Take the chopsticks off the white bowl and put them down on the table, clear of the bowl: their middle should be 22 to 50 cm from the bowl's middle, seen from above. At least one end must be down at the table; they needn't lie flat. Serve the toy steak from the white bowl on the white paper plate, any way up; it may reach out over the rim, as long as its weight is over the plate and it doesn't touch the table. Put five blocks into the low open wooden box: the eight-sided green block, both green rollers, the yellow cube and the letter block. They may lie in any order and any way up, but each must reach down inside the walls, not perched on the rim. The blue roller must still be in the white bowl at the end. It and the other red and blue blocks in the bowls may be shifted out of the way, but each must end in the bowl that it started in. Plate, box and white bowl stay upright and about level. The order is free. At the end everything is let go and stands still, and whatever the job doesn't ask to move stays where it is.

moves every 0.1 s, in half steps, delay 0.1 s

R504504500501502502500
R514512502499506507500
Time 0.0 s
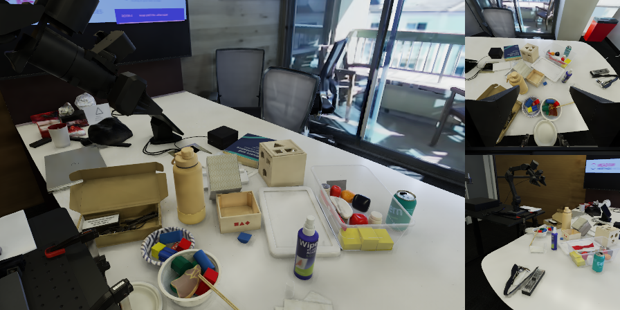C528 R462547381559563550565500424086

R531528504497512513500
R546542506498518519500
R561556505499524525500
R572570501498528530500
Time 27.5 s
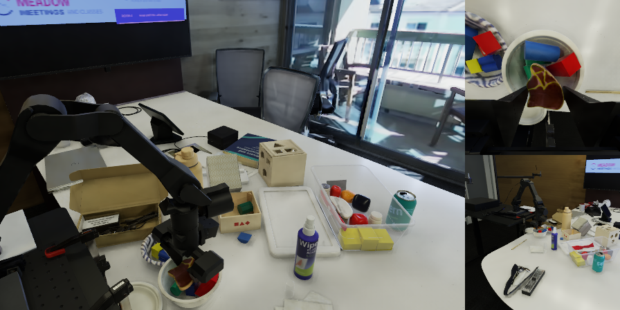C528 R474643366496600501573504432055

hold
hold
hold
R493500499
R473500496503498501500
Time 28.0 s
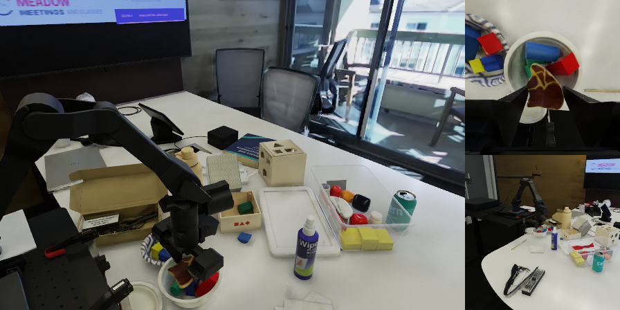C528 R474643366496600501573504432055

R444502491504494503500
R421504487504492503500
R406506483504492503500
R403508478503492501500
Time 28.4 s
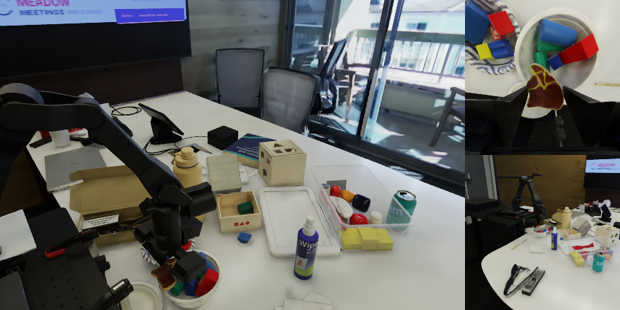C528 R460643363495600503576506435055

R408508475503494501500
R425506478503494501500
R453504484
R478502493
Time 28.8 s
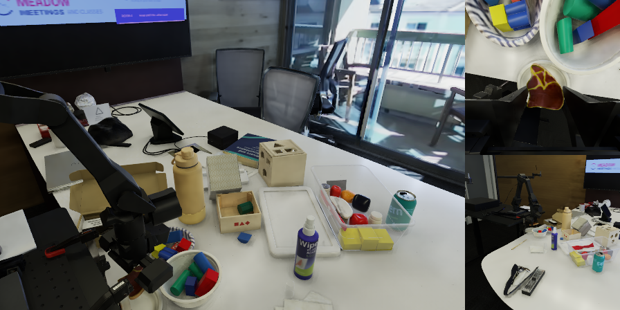C528 R445643359495600505578507438055

hold
hold
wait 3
R500512500
R500524500499500503500
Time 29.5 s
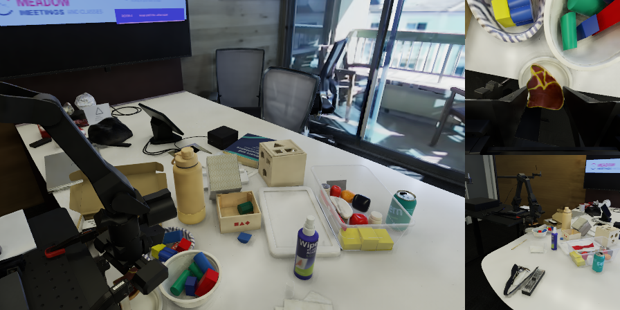C528 R445645359495600505579507439055

R500530500
R500530500497498504500
R501530502
R501522502
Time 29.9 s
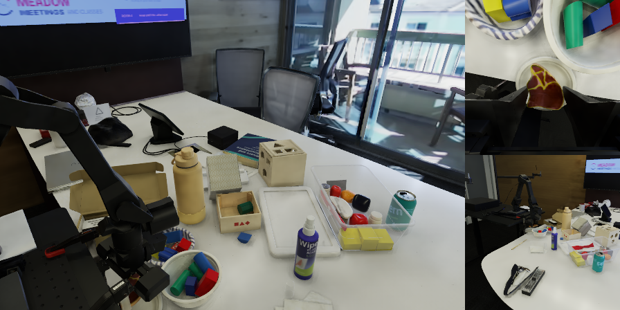C528 R444650359492600504579508439055

R501522502498498501500
R501528502496498502500
R500530500
R500530500496500502500
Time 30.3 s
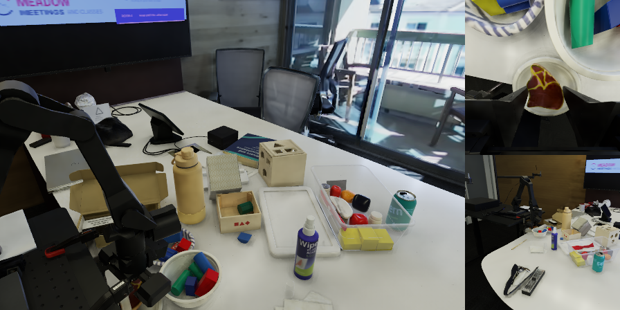C528 R444655359491600502579508439055

R500530500
R503522501
R503514501
R501510502
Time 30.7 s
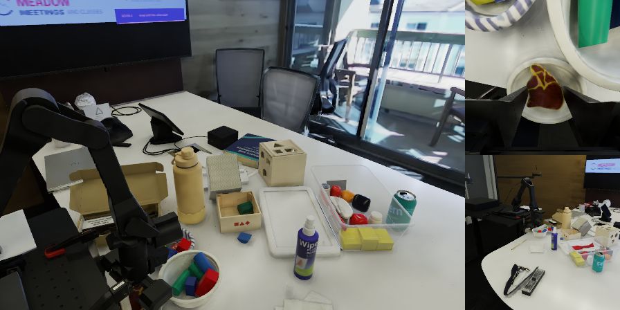C528 R444660359490600501579508440055

R500508500498500501517
R500504500498500501517
R502500499500500500510
hold
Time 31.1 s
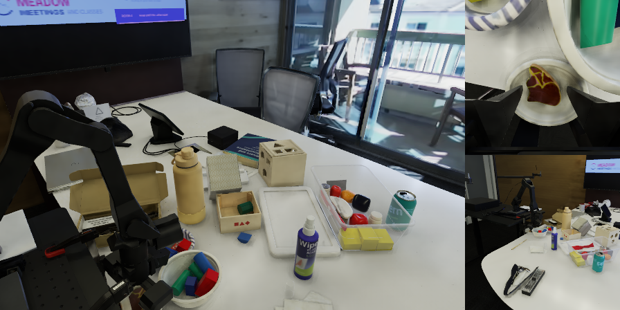C528 R444661359490600501579508439070

hold
hold
hold
R500490500
R500480500
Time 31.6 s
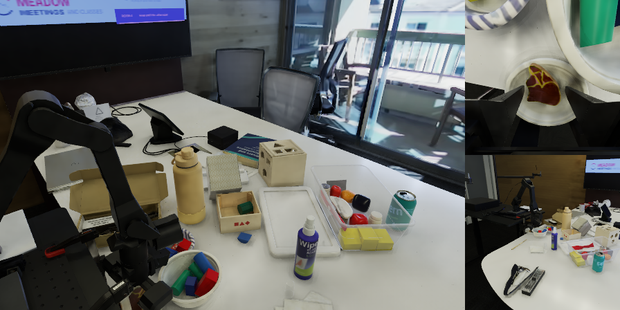C528 R444660359491600501579508439070

R502474499
R500472500
R500476500
R500476500
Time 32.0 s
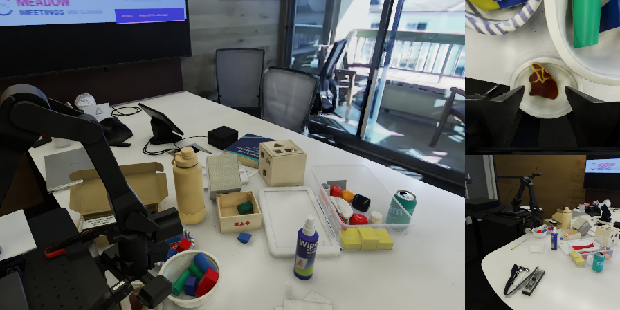C528 R444655359490600501579508439070

R502474499
R502478499
R501478502500500500496
R503474501
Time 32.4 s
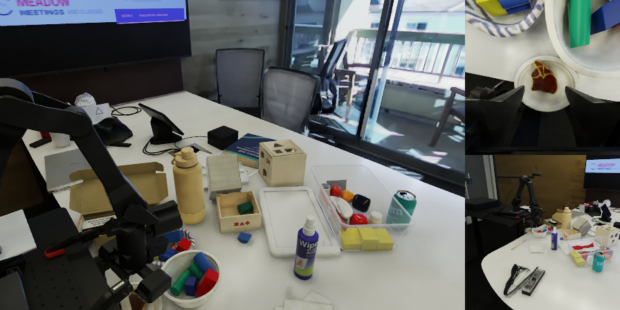C528 R445650359490600501579508439066

R503476501
R502476499
R503474501
R503476501
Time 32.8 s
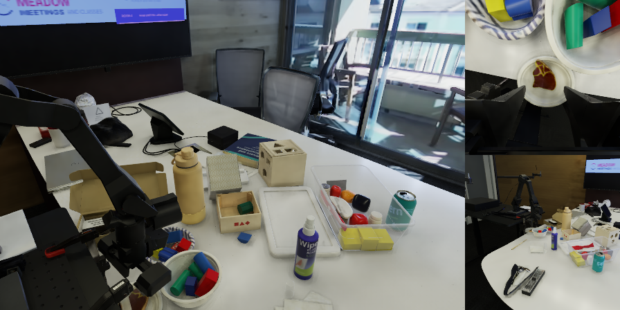C528 R445645359491600501579508439066

R501488502
hold
hold
hold
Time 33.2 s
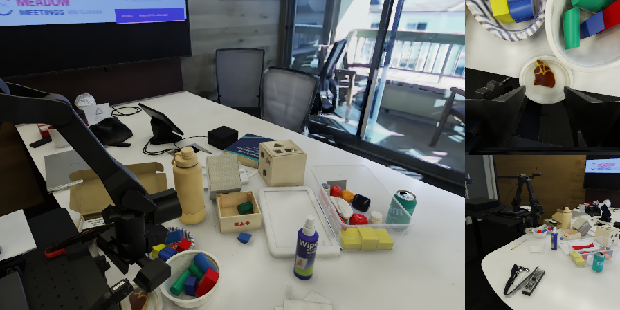C528 R445644359490600501579508439066

R503500501500502500500
R509500504501512502500
R518500509503524501500
R525500514503536501500
R530500518503544501500
R535498520504552503500
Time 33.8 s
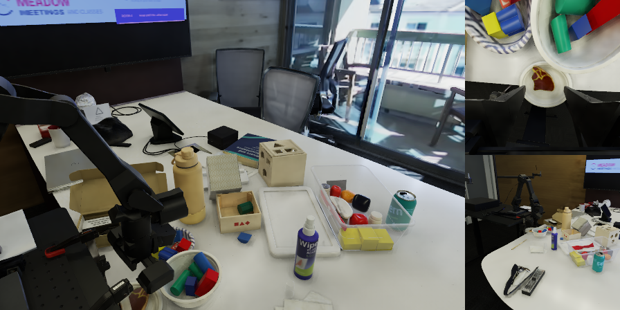C528 R450644362491600504564509423066

R540498520505558504500
R541498522505562504500
R542498521505564504500
R541498519504562507500
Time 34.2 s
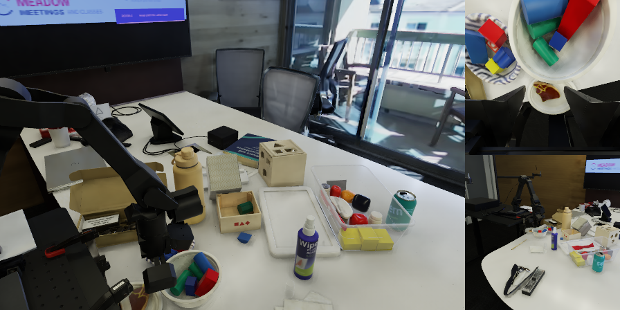C528 R458643366492599510526511404066

R542498516506560508500
R539500514505556506500
R533500512504548507500
R528498510503540505500
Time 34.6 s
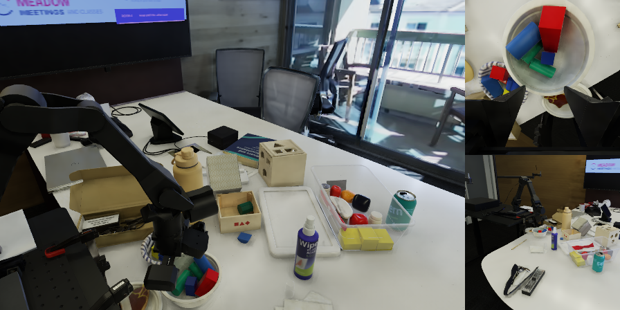C528 R466643369492599515487514402066

R522498507503530505500
R513500504502518504500
R505500502501508502500
hold
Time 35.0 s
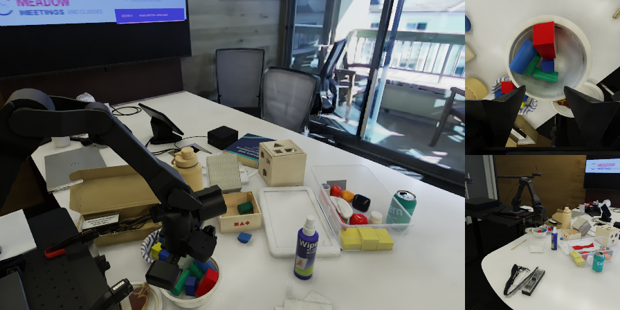C528 R469643370492598517473515405066

hold
hold
hold
R498506501494496492500
R496514500485492485500
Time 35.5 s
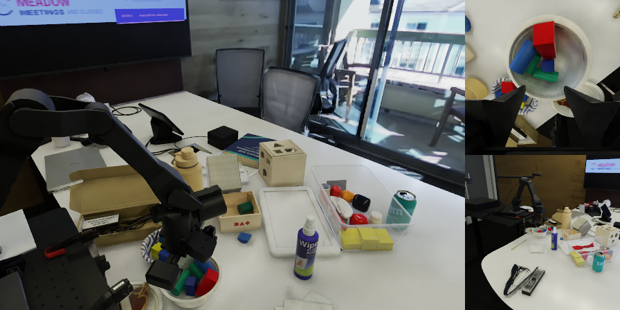C528 R468644370493598517474514404066

R496524500487494489500
R500526500495498496500
R499530503
R500530504
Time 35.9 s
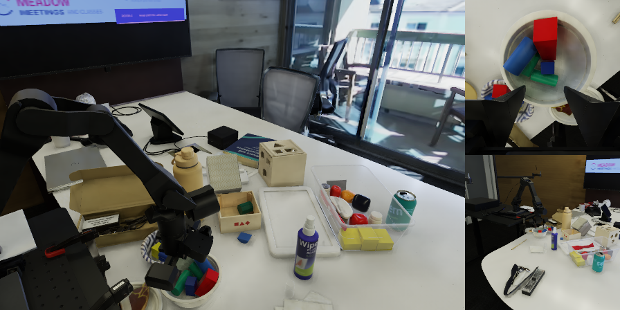C528 R468649370498599511478510403066

R500530504
R502528504
R502530504
R502526504
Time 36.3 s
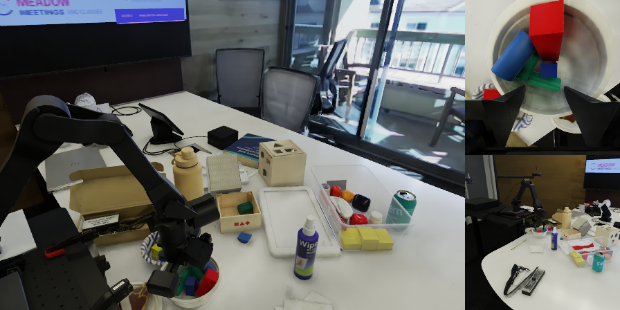C528 R468655371498599511478510403066

R502518504
R501512502
R503506501500502500495
R501502502500500500495
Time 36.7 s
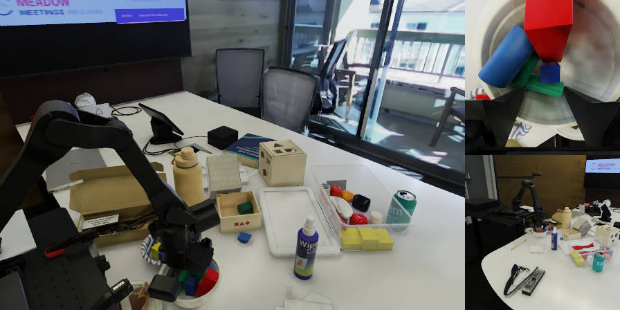C528 R468657371498599511478510403064

R500500500500500500490
R502500499500500500490
R500500500500500500490
R501500502500500500490
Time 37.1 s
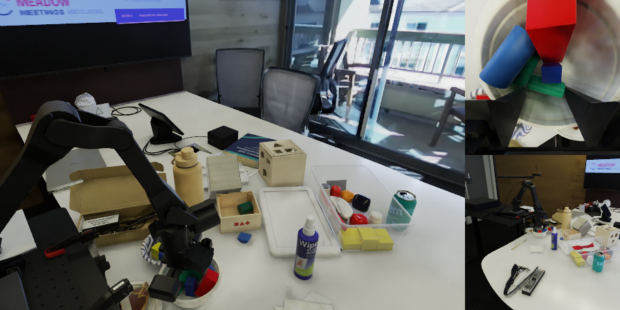C528 R468657371498599511477510403060

R499502498500500500495
R500500500500500500495
R499488498500500500495
R500476500500500500505
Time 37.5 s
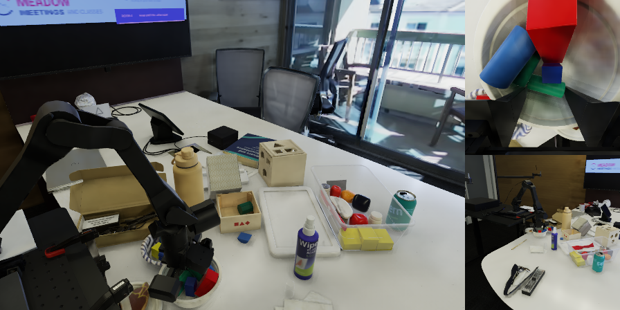C528 R468657371498599511477510403060

R502482499
R501482497
R502474499
R500468500
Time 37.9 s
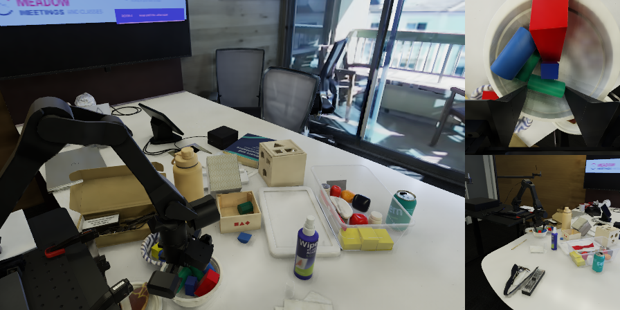C528 R468652371498599511477510403060

R501482497
R500482496
R500476496
R502470495
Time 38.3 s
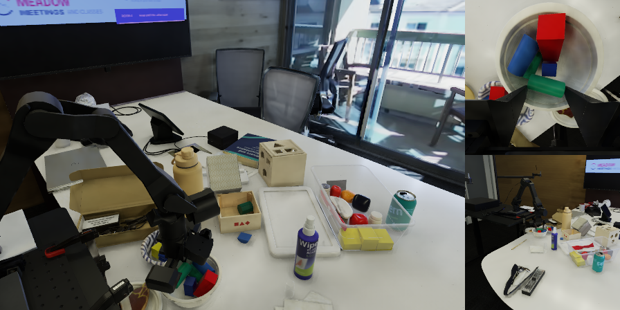C528 R468647370498599511477510403060

R500480496
R502480495
R501476493
R500470491
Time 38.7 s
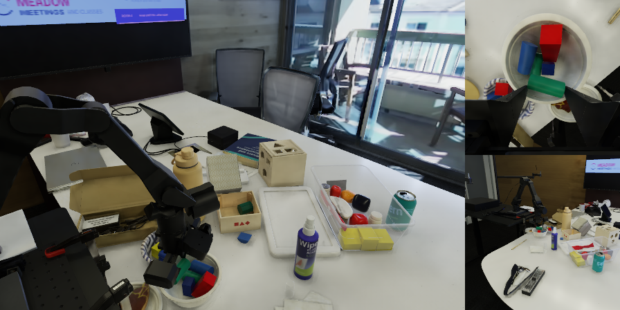C528 R468644369498599510477510403060

R501480493
R500480491
R499476489
R498472488
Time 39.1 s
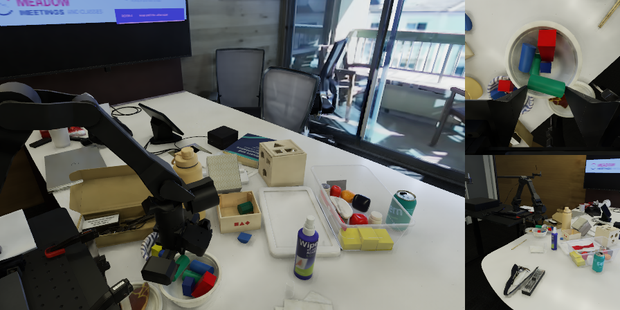C528 R468639368498599511477510403060

R497480490
R500490496
hold
hold
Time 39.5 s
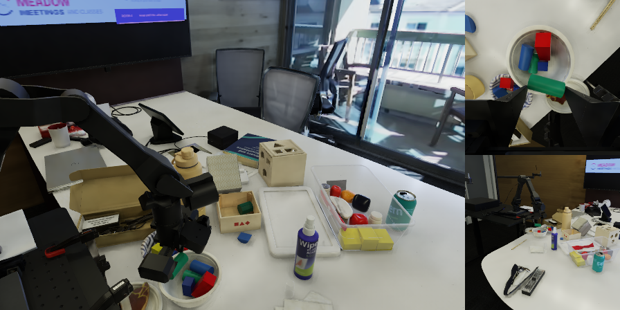C528 R467636366498599511477510403060

hold
R506500503
R520500517502498495500
R537498537503494492500
R553496556504490487500
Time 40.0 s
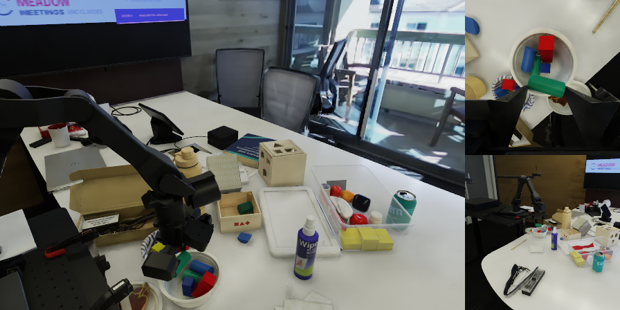C528 R471636370500599512479512403060

R567496573505488484500
R574496588506486481500
R575496601508484480500
R573496611508484480500
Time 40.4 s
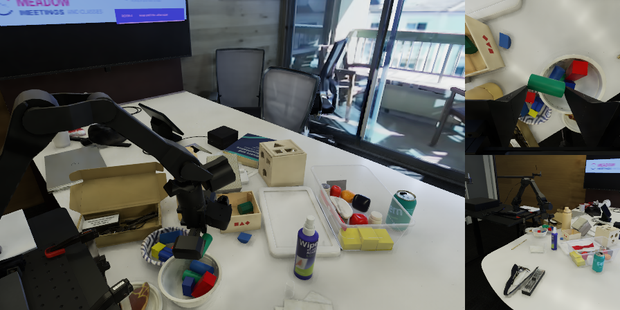C528 R487636390512598518492519402060

R569498620509484478500
R562498624510484477500
R550498623510482477500
R541496618510484479500
